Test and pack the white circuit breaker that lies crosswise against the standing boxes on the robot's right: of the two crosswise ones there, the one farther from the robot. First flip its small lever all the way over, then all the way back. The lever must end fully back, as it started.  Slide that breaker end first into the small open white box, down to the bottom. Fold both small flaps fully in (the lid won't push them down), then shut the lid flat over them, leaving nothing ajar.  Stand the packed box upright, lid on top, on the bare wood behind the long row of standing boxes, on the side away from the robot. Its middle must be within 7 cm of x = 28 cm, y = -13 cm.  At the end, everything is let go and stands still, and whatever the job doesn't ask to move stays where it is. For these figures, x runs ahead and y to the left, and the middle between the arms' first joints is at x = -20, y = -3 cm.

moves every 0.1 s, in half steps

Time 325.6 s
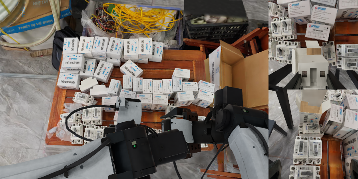C569 R521641271426566507498487599085 L493634270484590540599517500030

R509500501477504512507 L494524502502502510490
R511504500473504514500 L496522502502502510490
R508500503481504512500 L496520502502502510490
R504496505493502509500 L496518502502502510490
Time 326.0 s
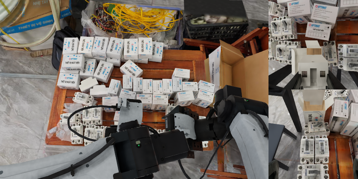C569 R523643270423564499499501600090 L493635270483590539598519500030

R502490504499502507500 L496516502503502507490
R502490504501502506500 L496514502503502507490
R502490504499502507500 L494514502503502507490
R502492504499502507500 L494514502503502507490
R500492504499502507500 L494514502503502507490
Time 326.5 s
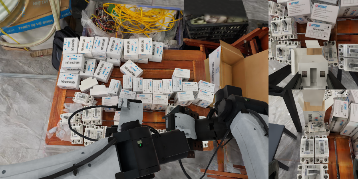C569 R523643270423564499499500600090 L493635270482590539598519500030

R500492504499502507500 L494514502503502507490
R500492504499502507500 L494514502503502507490
R499492503499502507500 L496510502502502506490
R502492504499502507500 L499504503
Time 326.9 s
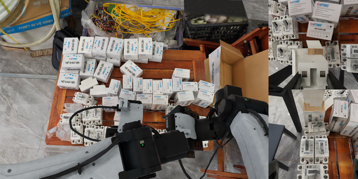C569 R523643270423564499499500600090 L492637270480590539598522500030

R501492502498502505500
R500492504498502505500
R500492504498502505500
R501492502499502507500
R501494502498502505500
R501494502498502505500
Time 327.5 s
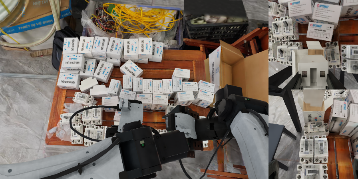C569 R523643271423564499499500600090 L492637271480589540598522500030

R501494502498502505500
R501494502498502505500
R501494502498502505500 L500508500499500503490
R499494503498502505500 L501512502498500505490
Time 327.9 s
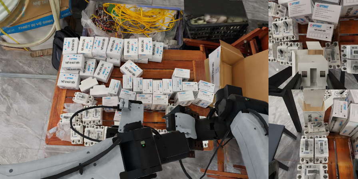C569 R523643271423564499499500600090 L492637271479589540597523500030

R499494503498502505500 L500518500497500508490
R499494503498502505500 L500518500497500508490
R499494503498502505500 L500512500
R499494503498502505500 L500512500498500505490
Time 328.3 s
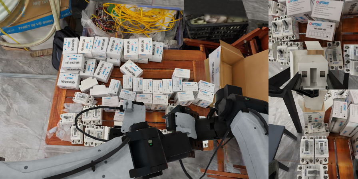C569 R523642271423563499500501600090 L492640271476589539596527499030

R501496502 L500512500498498505490
L500512500
L500506500
hold
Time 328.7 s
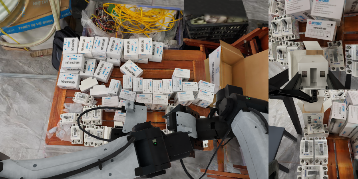C569 R523642271422562499500501600090 L492642271473588538596529499030

hold
hold
L502500499501500497490
L504500500500502496490
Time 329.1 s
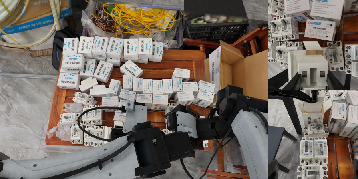C569 R523642271422562499500501600090 L493642271474588539596529499030

L504500500501502493490
L504498500500502489490
L499498498498502486490
L499498498497500482490
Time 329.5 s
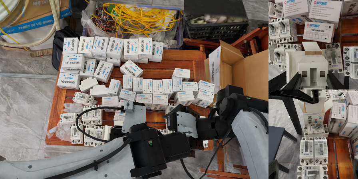C569 R523642271422562499500501600090 L493642271476588541596527498030

L497500497495500478490
L496502495495500478490
L492504497492500477490
L484502498493498479490
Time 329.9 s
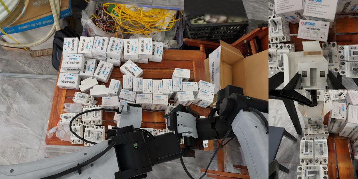C569 R523642271422562499500501600090 L492645271487590541599516497030

L484500503496498480490
L484500503496500480490
L488498503496500485490
L492494501496500491490
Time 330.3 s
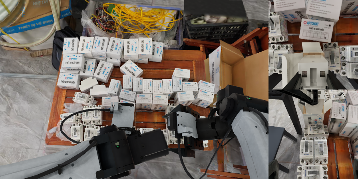C569 R523642271422562499500501600090 L490646271494591540600508497030

L497492499497500493490
L498492501498500494490
L498490501498498494490
L498490501497498493490
L499490503497498493490
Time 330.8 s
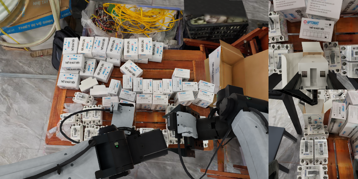C569 R523642271422562499500501600090 L490646271494592539600508497030

L498490501498498494490
L499490503499498494490
L499488503499498494490
L499490503499498494490
L499490503499498494490
L499490503499498494490
L499490503499498494490
L497498503498498490490
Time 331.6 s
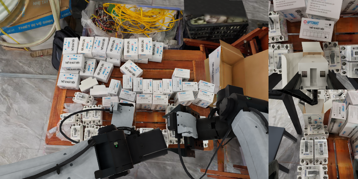C569 R523642271422562499500501600090 L490646271495592539600507497030

L493508505498498486490
L492516506496500491490
L493520503494502496490
L496512502495502498490
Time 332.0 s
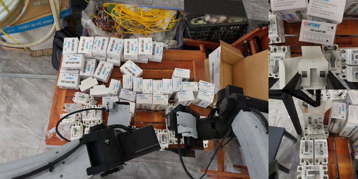C569 R523642271422562499500501600090 L489649273499592539600502498030

L497512499495502498490
L500512500
L500510500
L500510500
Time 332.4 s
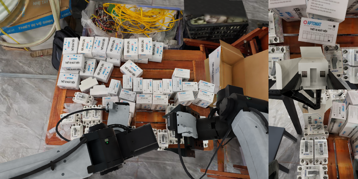C569 R523642271422562499500501600090 L489651273500592538600501497030

L500514500
L500510500
L497510499496500500490
L499508498
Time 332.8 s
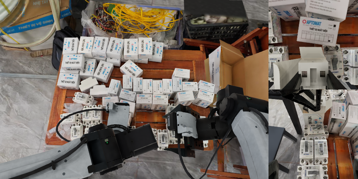C569 R523642271422562499500501600090 L489652273500593538600501497030

L499508498
L499506498
L500504500
hold
hold
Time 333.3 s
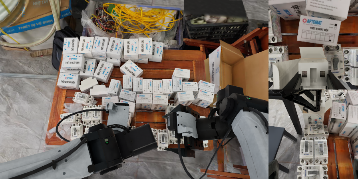C569 R523642271422562499500501600090 L489653273500593537600501498030

L500502500498500501514
L500500500500500500508
hold
hold
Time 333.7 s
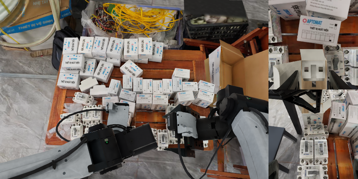C569 R523642271422562499500501600090 L489653273500593537600501498038

L500470500505500487500
L501440502509500476500
L503444501509500476500
L487452499500502480500
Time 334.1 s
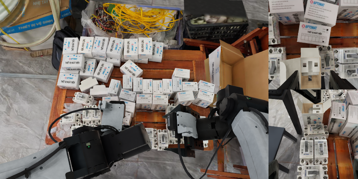C569 R523642271422562499500501600090 L489645273511591541599489497038

L471460497490504487500
L452474495478506485500
L445490489467510484500
L445504483466516476500
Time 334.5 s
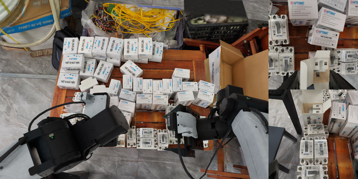C569 R523642271422562499500501600090 L480640275518592534598480502038

L448510475467520469500
R470500500495500489500 L457508471471522463500
R442502501488502477500 L466506471474524459500
R449502498486504478500 L486506471479524467500
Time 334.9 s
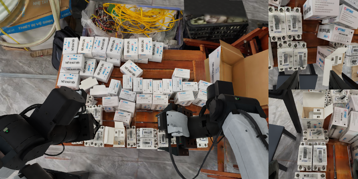C569 R517641271425566497496500600090 L469642275534591523593464505038

R450508495485512470500 L490508472491526469491
R444514502492514460500 L485508476504524468491
R430512500500514454500 L475510482518522466483
R435514500504520455500 L479508487529522466487
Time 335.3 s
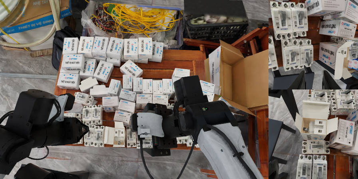C569 R506641271435576497493498600090 L464644273546586524588453501023

R465516504500524465500 L494504487522522475494
R475516508502524469506 L500502489521522478490
R475514513507522471506 L499502494520520481490
R467510514510516474500 L497502493522518480500
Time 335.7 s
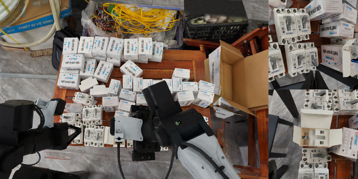C569 R496643269449586502497495600096 L459646273555577533582444491004

R473506518512516477500 L501498493520518481500
R487504521508516483500 L508494492515516485500
R492512521505514487500 L514492492510516487500
R491516519502512490500 L516490491505512491500
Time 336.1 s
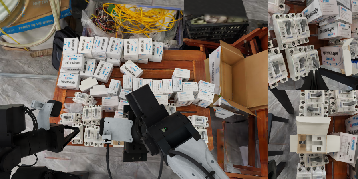C569 R493643270455589507500492600096 L458647273560571536579442484004

R487518516501508491500 L514494492501508493500
R487516514501508493500 L512494493499506494500
R485514515502506495500 L510496493499506494500
R484514513501506493500 L510496493499506492500
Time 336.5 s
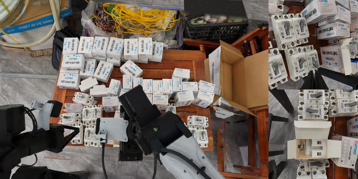C569 R491645270457590507500493600096 L458646273560571536579442482004

R486514513499506494500 L512496493499506492500
R491510515502506495500 L512496493499506492500
R496506515503506497500 L510496493498504494500
R497504514504504498500 L510496493498504494500
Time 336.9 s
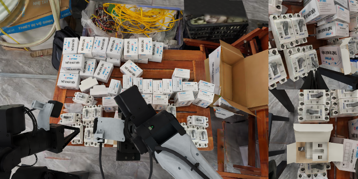C569 R490646270459591506501494600096 L458646273561571536579441482004

R497504512 L510496493498504494500
R497504512 L508496494498504494500
R497504512 L508496494498504494500
R497504512 L508496494498504494500
R497504512 L508496494498504494500
R497504512 L508496494498504494500
R497504512 L508496494498504494500
R499504509 L508496494498504494500
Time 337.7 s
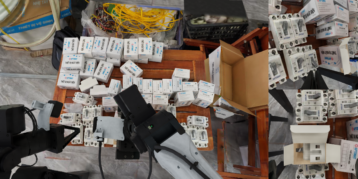C569 R489646271459591507501493600096 L458646273561570536579441481004

R501502506 L508496494498504494500
R500502504 L508498494498504494500
L508498494498504494500
L507498495
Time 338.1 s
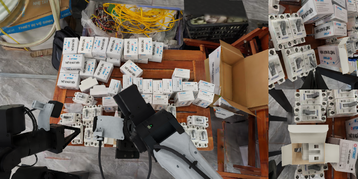C569 R490647272459591508502492600096 L459646273562570536578440481004

L505500496
L505500496
L505500496
L503500497
L503500497
L503500497
L503500497
